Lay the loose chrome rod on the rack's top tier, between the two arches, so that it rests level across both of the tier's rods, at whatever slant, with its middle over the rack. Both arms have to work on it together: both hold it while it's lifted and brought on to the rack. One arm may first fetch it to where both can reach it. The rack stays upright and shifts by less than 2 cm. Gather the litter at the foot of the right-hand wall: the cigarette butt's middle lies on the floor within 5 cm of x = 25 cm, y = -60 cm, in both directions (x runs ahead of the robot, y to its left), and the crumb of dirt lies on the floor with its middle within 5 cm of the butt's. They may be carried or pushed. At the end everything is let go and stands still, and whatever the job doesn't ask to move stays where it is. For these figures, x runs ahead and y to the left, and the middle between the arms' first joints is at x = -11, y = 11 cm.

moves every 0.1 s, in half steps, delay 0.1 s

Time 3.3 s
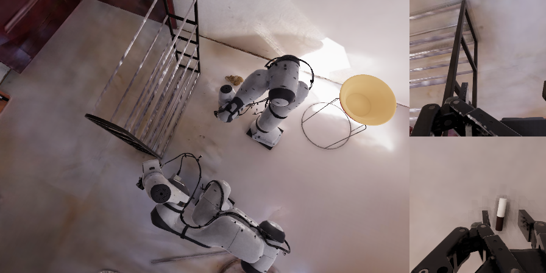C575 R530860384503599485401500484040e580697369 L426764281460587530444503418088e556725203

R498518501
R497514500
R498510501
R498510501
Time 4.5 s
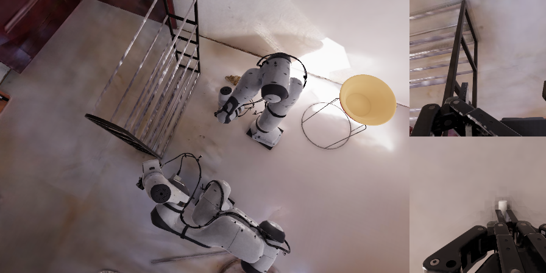C575 R530864384502599485401500486009e573699373 L426764281460587530444503418088e556725203

hold
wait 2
R500476500
R500450500
R504416509500498500491
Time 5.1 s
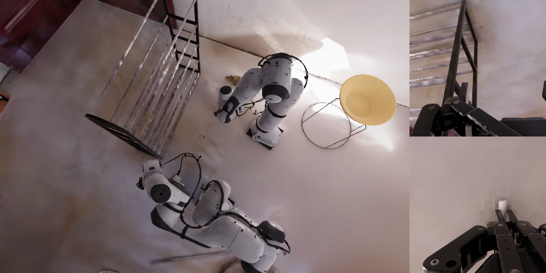C575 R529862385502599485401499485009e577699371 L426764281460587530444503418088e556725203

R509404520502496499491
R512410560500490497491
R516422589499484498491
R521456617497480500491
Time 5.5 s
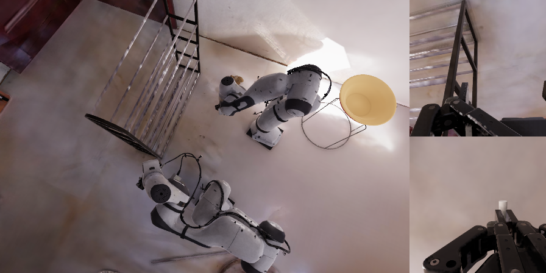C575 R531843393503599486402500480009e598696357 L426764281460587530444503418088e556725203

R524480622497478500491
R529500621499476498491
R530500623499476498491
R536500621500476500491
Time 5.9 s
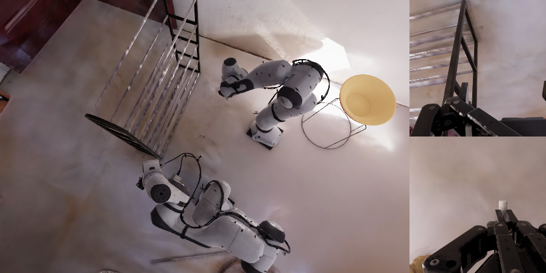C575 R537839419505599486407500463009e595696364 L426764281460587530444503418088e556725203

R540500621500476500491
R545502617499476498491
R549500615499476498491
R555500613500476500491
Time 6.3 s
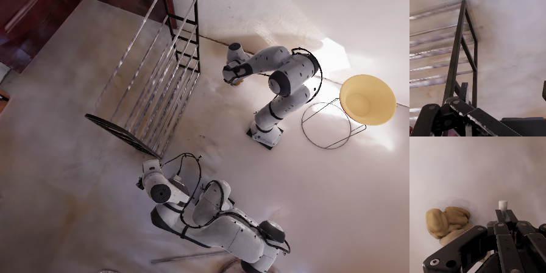C575 R546839445508599488415500447009e590697377 L426764281460587530444503418088e556725203

R559500612500476500491
R563502607499476498491
R563500607497476500491
R568502601498476501491
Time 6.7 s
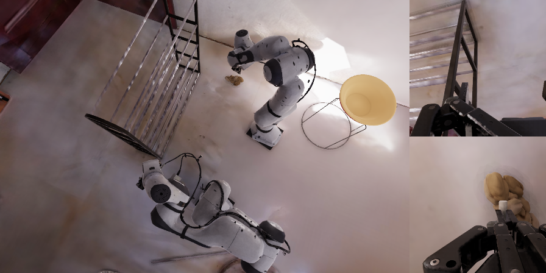C575 R560839468510599489426500433009e587700389 L426764281460587530444503418088e556725203

R570504597498478501491
R562518581500480500491
R556530573500482500491
R543546555500486500491
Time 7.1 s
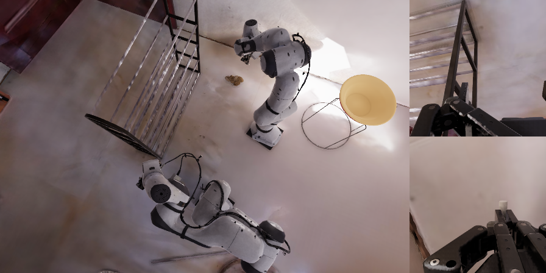C575 R575841487512599491437500422009e586704401 L426764281460587530444503418088e556725203

R535556544500490500491
R515558529500494500491
R507556520501496502491
R502544510
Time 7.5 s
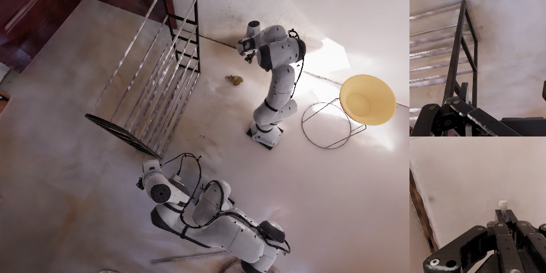C575 R582852495513599491443500418009e584711411 L426764281460587530444503418088e556725203

R499538506
R495530503
R492528503
R494524502
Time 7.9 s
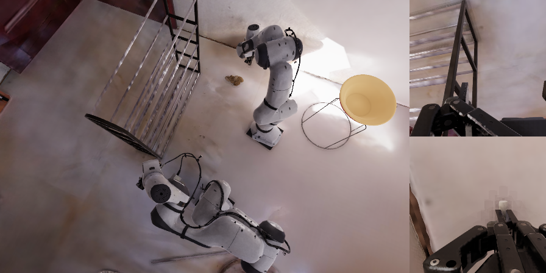C575 R583860496513599491443500418009e583714416 L426764281460587530444503418088e556725203

R496522501
R494516502
R494512502
R494506502498498501532
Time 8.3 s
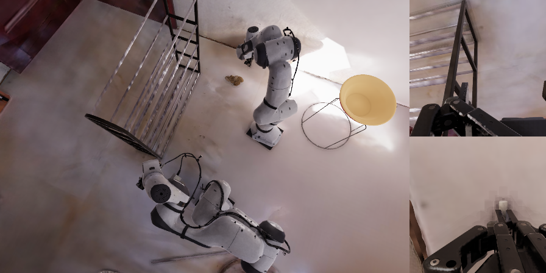C575 R583864496513599492443500418009e583716418 L426764281460587530444503418088e556725203

R494502499498500501532
R496500501500500503530
R493500500501500502522
R493500500501500502513
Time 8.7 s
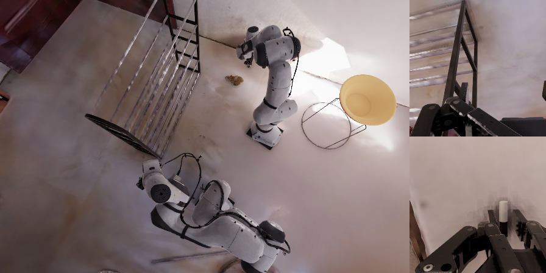C575 R583864497513599491444500417031e583717419 L426764281460587530444503418088e556725203

R493500497500500500505
hold
hold
hold
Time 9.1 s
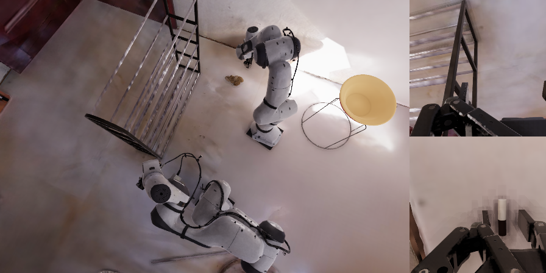C575 R582864496512599491444500417040e583716418 L426764281460587530444503418088e556725203

hold
R500470500
R500438500
R492402486
R483390473500498500500
R459408441501496502500
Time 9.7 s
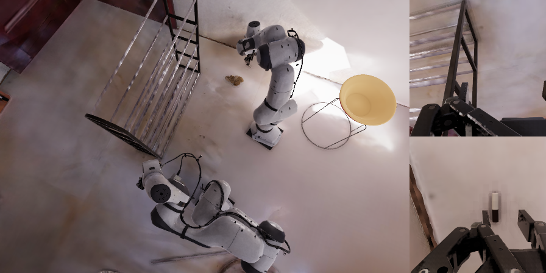C575 R581850495512599492444500417040e585710410 L426764281460587530444503418088e556725203

R444426417501494502500
R429466396501492502500
R427486392501490502500
R427502392501490502500
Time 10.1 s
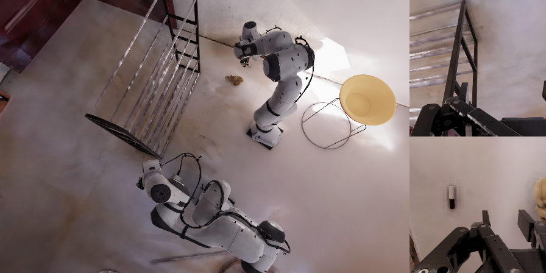C575 R568836477511599492448499414040e588700391 L426764281460587530444503418088e556725203

R427500395504492502500
R429498391504492502500
R429500388504492502500
R430500390502492503500
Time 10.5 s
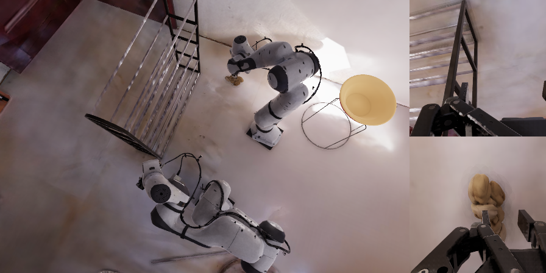C575 R552837454510599495454500411040e591697378 L426764281460587530444503418088e556725203

R429500391501492504500
R430498390501492504500
R431500387502492503500
R432500386502492503500
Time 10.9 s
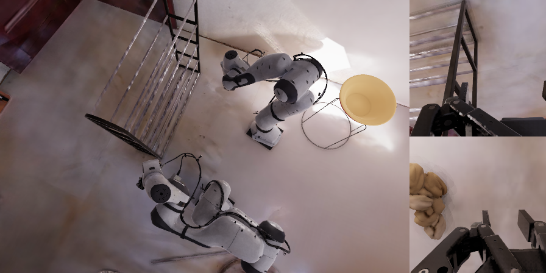C575 R538837430508600496460499408040e594696367 L426764281460587530444503418088e556725203

R432500386502494503500
R434498388502494503500
R434500385502492503500
R436500384501492504500
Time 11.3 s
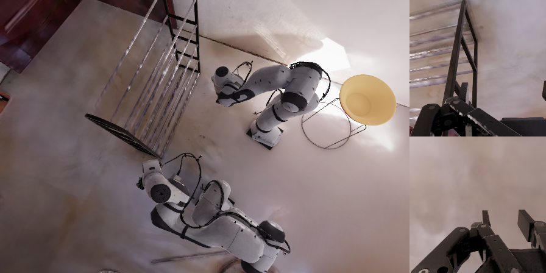C575 R523837406506600498466500406040e597696360 L426764281460587530444503418088e556725203

R436500384501492504500
R436500384501492504500
R436500384500492503500
R442504389500492503500
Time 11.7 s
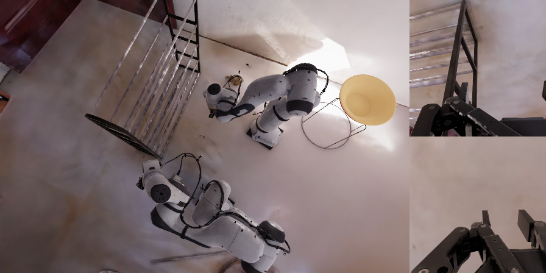C575 R511836381503600499472500404040e596696357 L426764281460587530444503418088e556725203

R445504397501494502500
R453512408501494502500
R457520418501494502500
R464534438
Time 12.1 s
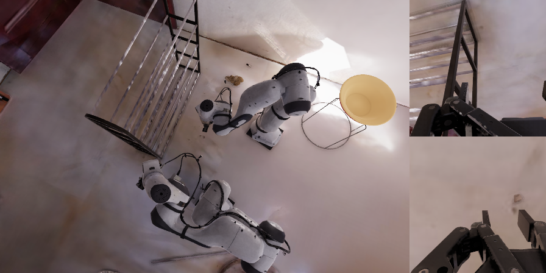C575 R500838360501600500478500403040e589696358 L426764281460587530444503418088e556725203

R471542447500496503500
R480544468
R487542482
R490538492
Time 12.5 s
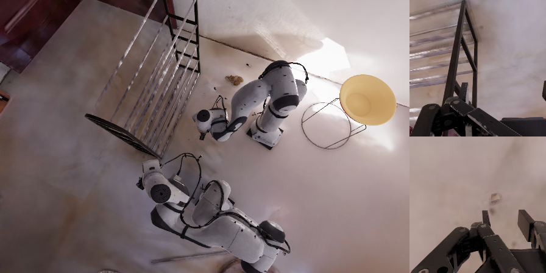C575 R496846350500600499480499402040e577698363 L426764281460587530444503418088e556725203

R491536494
R494520499
R496506501
R494496499
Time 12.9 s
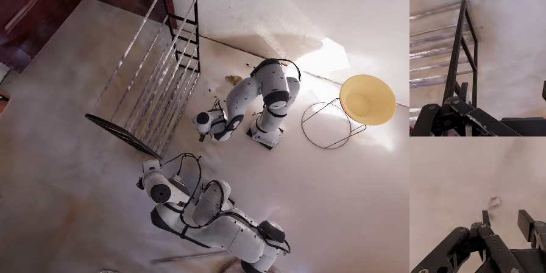C575 R495852349500600499480499402040e569700367 L426764281460587530444503418088e556725203

hold
hold
hold
R503520500
R504542502
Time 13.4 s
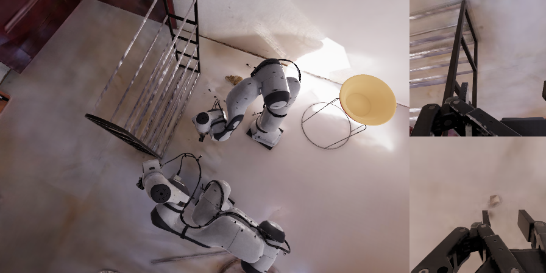C575 R495852349500600500480500402040e569701367 L426764281460587530444503418088e556725203

R502552503
R500542503
R498528501
R500526500
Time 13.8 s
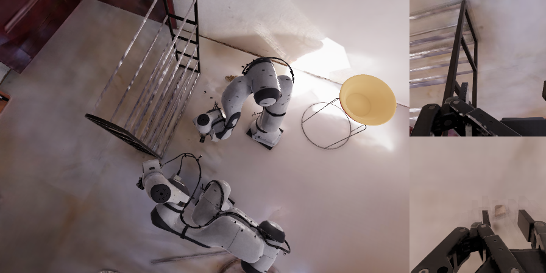C575 R496861350500600499480500402040e561704371 L426764281460587530444503418088e556725203

R498522501
R497516502
R497510500
R499508498
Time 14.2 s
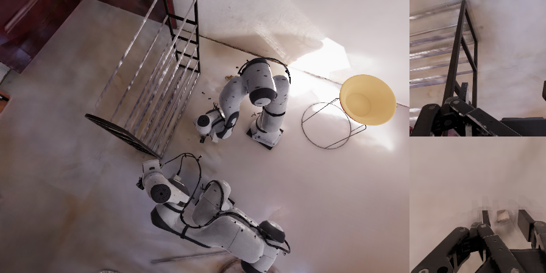C575 R496864350500600500480500402040e557706371 L426764281460587530444503418088e556725203

R497506500500500500460
R497502500500500500460
R497500500500500500463
R500502500500500500473
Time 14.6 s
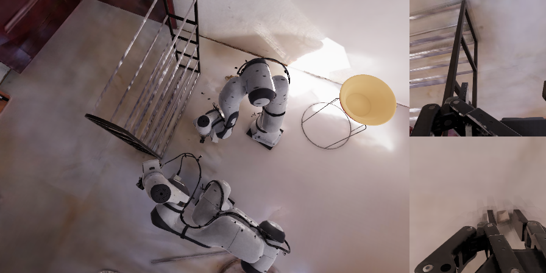C575 R496865350500600500480500402023e556706371 L426764281460587530444503418088e556725203

R500502500500500500481
R500502500500500500487
R500500500500500500487
R500500500500500500487
R500476500
R500452500
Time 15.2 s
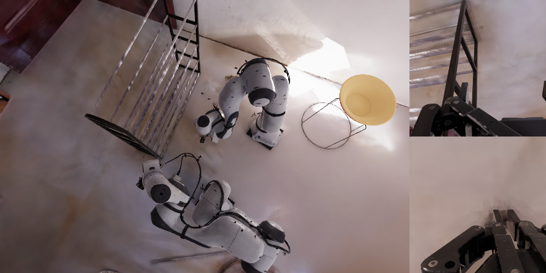C575 R496865350500600500480500402013e558706371 L426764281460587530444503418088e556725203

R506416513500502500490
R515402521500506500490
R531406551500516500490
R543416575499526498490
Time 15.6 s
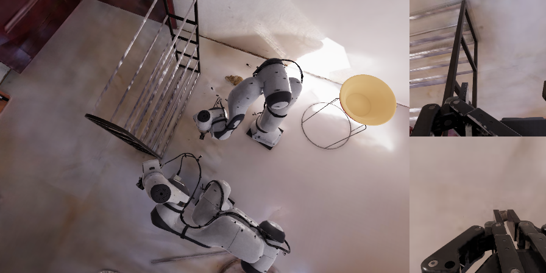C575 R497848354499600500475500403013e574699365 L426764281460587530444503418088e556725203

R554452601499532498490
R556478612500536500490
R559500615500538500490
R556498615500538500490
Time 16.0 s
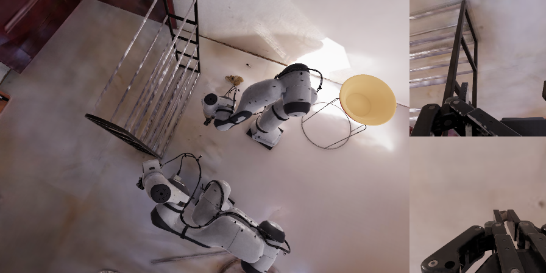C575 R507839375500600500451500413013e592696357 L426764281460587530444503418088e556725203

R558496611500536500490
R562498613500536500490
R564500612501538502490
R562500613503538500490
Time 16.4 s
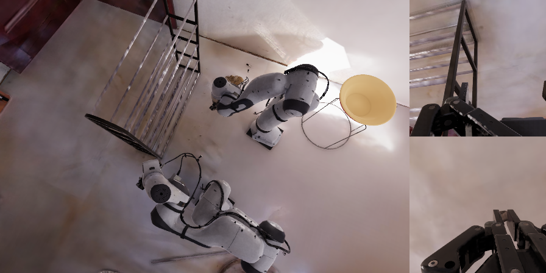C575 R519839399500600499428499431013e595696357 L426764281460587530444503418088e556725203

R564500612502536499490
R565498611500538500490
R565500611500538500490
R564500609500536500490
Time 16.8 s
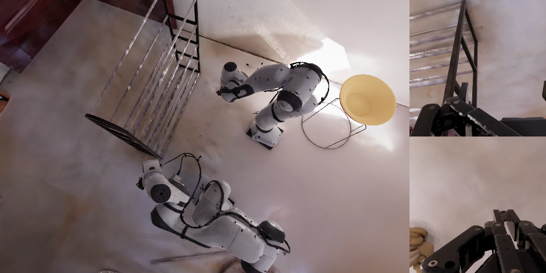C575 R533839422499600500411499455013e594696361 L426764281460587530444503418088e556725203

R563502607500538497490
R566500608499538498490
R567500607499538498490
R569500606500538500490
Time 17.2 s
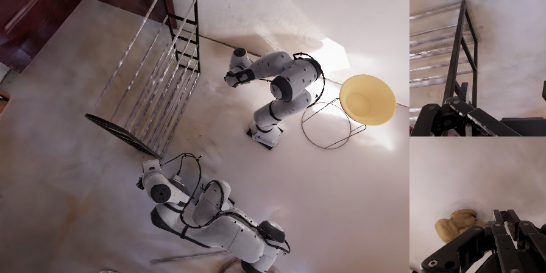C575 R547839445500600500401500483013e591696371 L426764281460587530444503418088e556725203

R568500604500538500490
R568500604500536500490
R568500601499536498490
R568502597499536498490
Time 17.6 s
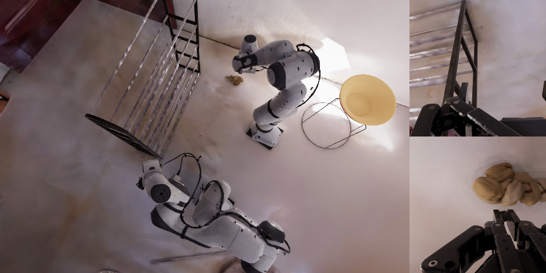C575 R562839468499600500401499513013e591698384 L426764281460587530444503418088e556725203

R558516584500530500490
R553528575500528500490
R537548557500522500490
R528554547500516500490
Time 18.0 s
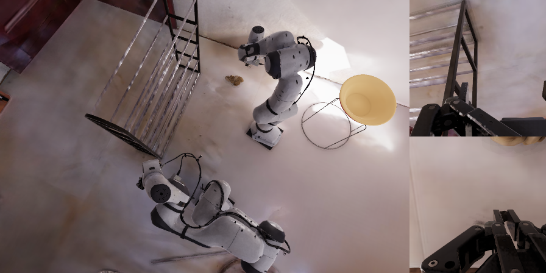C575 R575844485500600500406500535013e590702397 L426764281460587530444503418088e556725203

R514556527501510502490
R511550519501506502490
R504542509
R502534506
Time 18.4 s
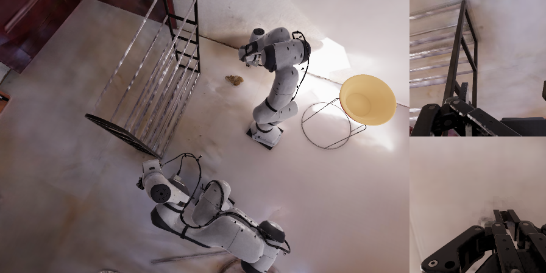C575 R579856490500600500409500541013e588708408 L426764281460587530444503418088e556725203

R500526503
R498524501
R497522502
R497520502
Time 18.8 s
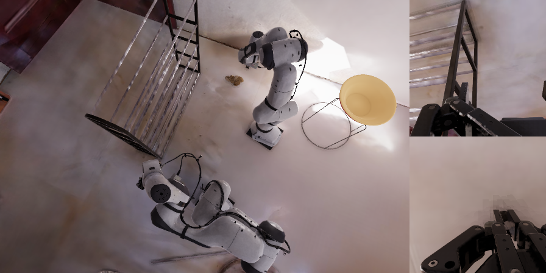C575 R579862491501600500409500542013e587711413 L426764281460587530444503418088e556725203

R497512502
R498508501
R498502501500502503519
R498500501500502503519
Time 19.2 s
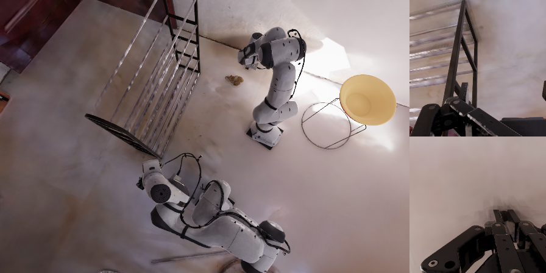C575 R579864491500600500409500542013e587713415 L426764281460587530444503418088e556725203

R497500500500500500519
R497500500500498500511
hold
hold
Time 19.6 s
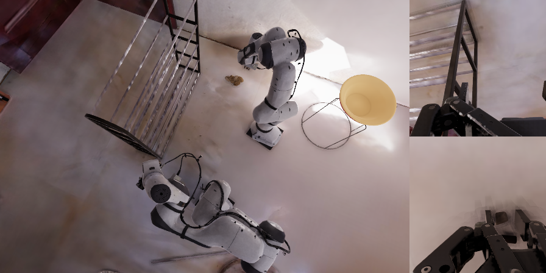C575 R579865491500600500409500542032e587713415 L426764281460587530444503418088e556725203

hold
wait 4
R500480500 L492506474499496498500
R499460498 L484512445497492495500
R499434496 L474520411495488493492
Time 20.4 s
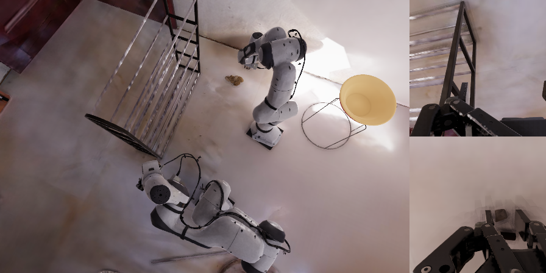C575 R579862491500600500409500542032e587712414 L425764278460587529445503416088e557724204

R502424496 L472522400494486492492
R503424498499500498505 L472530387493486490489
R504428495499502498505 L477534384493486490500
R502440496499502498505 L490540380493484490490
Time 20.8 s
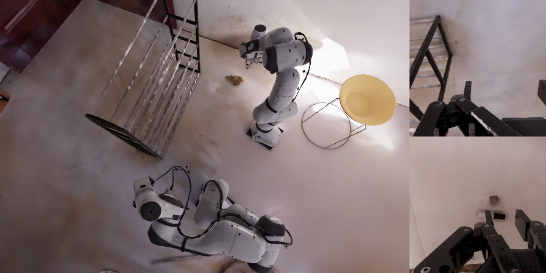C575 R578847491499600500409499542035e589705404 L420770256463591521455503411078e559723209

R502446496 L497546380493484490494
R503460498 L506552383495484489490
R503464498 L512554384496486491495
R502472499 L522556389496486491492
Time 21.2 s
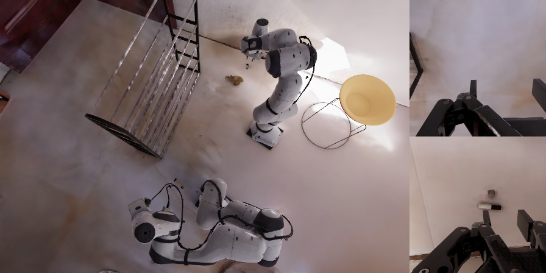C575 R578836491499600500409499542038e591702396 L420780231469594513467502406067e561722215

R502474499 L528558390496484491495
R502486499 L536564394495486489491
R503496498 L538564398496486491495
L547566403498486490492
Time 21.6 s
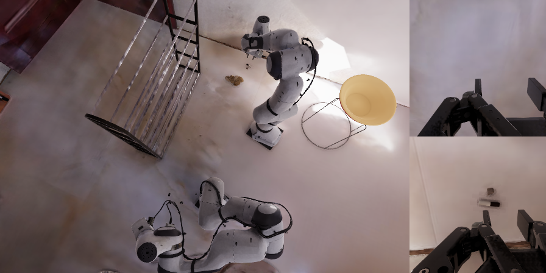C575 R578832491499600500409499542038e592700393 L427792208475597507478502402057e562720221

L551566406496486491500
L557568411496486491491
L562572415497486492495e497492517
L570574422499486491492e495492513
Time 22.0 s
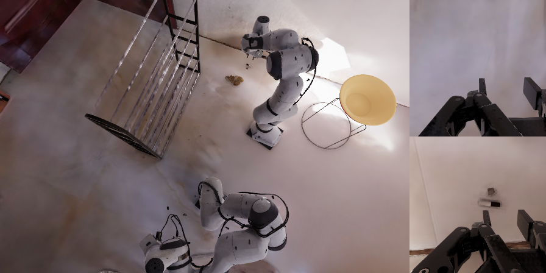C575 R578832491500600500409500542038e592700393 L439806189482598503489501401048e561718226

L570574426499486491500
L574574431498488490500
L577574436498488490500
L574570448499488491500
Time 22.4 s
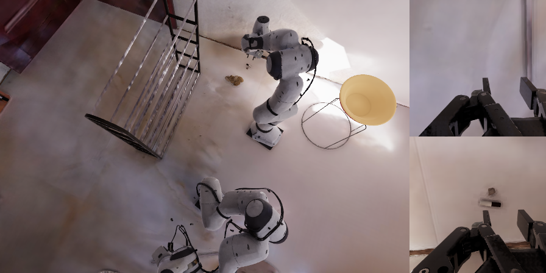C575 R579832491500600500409500542038e592701393 L455822173490599501500501400042e559715229

L569566456498490494500
L562560464498490494500
L559556469499492496500
L550548474499494496500e481490484
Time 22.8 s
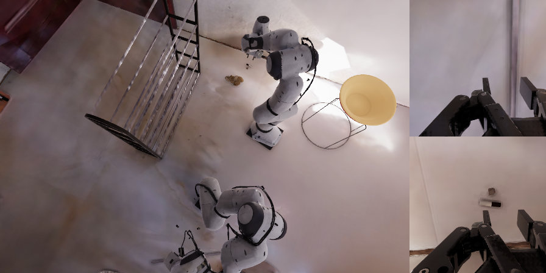C575 R579832491500600500409500542038e592701393 L470835165495600500508500400042e554711229

L546542478499494496500
L536534482499494496500
L530530484499494496500
L524524486
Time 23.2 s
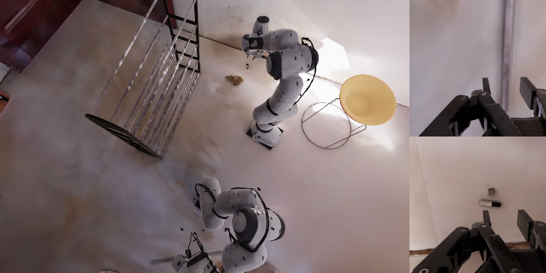C575 R579832491500600500409500542038e592701393 L479843161499600500513500401042e550709227

L522522487500498497500
L514514492
L502504496
hold
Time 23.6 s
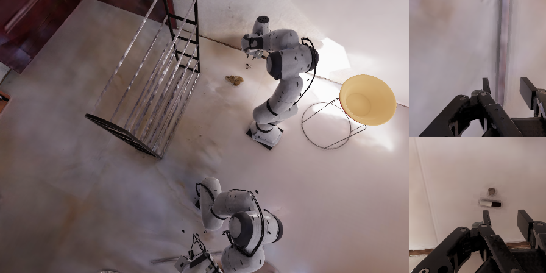C575 R579832491500600500409500542038e592701393 L483847159500600501515501401042e547708224

hold
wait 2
L501522494
L502544489
L500556486
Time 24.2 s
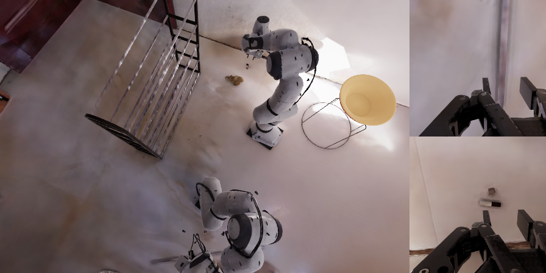C575 R579832491500600500409500542038e592701394 L483849159500600501515501401042e545708222

L498550487
L501542492
L503536493
L499530496
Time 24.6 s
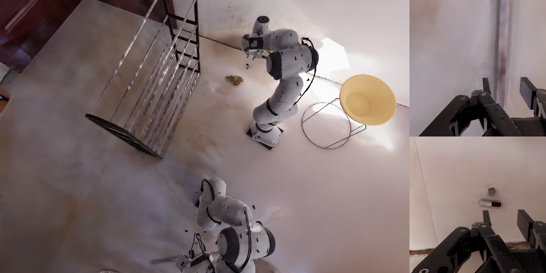C575 R579832491500600500409500542038e592701394 L484859157501600500515500401042e538708211

L498528497
L499522498
L499516498
L500510500
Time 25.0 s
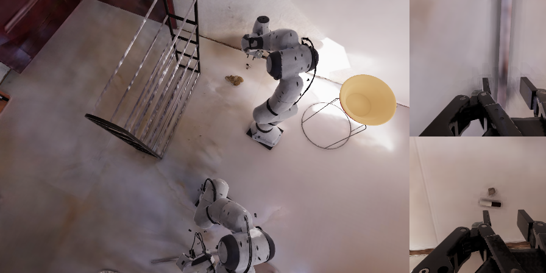C575 R579832491500600500409500542038e592701394 L483863156500600500515500401042e538711206

L500510500e513512491
L500506500498502501460e514510495
L500504500500502500460
L502500499500500500461
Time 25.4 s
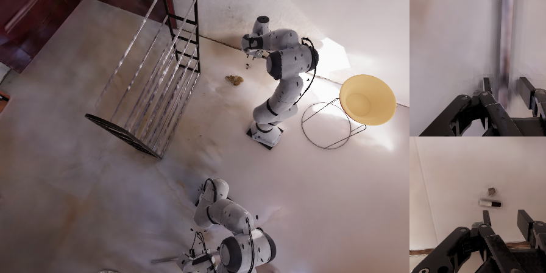C575 R579832491500600500409500542038e592701394 L483865156500600500514500401034e540712205

L500500500500500500471
L498500501500500500481
L498500501500500500489
L498500501500500500489
